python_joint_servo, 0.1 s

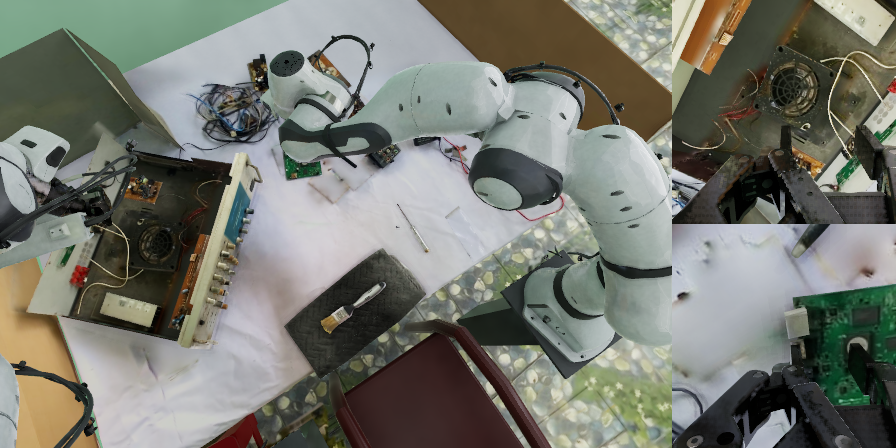R joints 24 54 3 -77 -2 130 -36, 659 -61 13, -3 1 -100, -87 50 3, 39. L joints 33 9 -34 -107 5 115 6, 594 392 291, -1 0 -100, 18 98 0, 49. Camera 177 127 972, 26 -16 -95, -53 -85 0
right.servo_j([0.410, 0.936, 0.053, -1.337, -0.029, 2.262, -0.622])
right.gripper.move(0.039)
left.servo_j([0.572, 0.154, -0.592, -1.875, 0.084, 2.002, 0.100])
left.gripper.move(0.049)

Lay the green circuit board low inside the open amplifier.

right.servo_j([0.443, 0.884, 0.037, -1.436, -0.009, 2.310, -0.498])
right.gripper.move(0.040)
left.gripper.move(0.050)
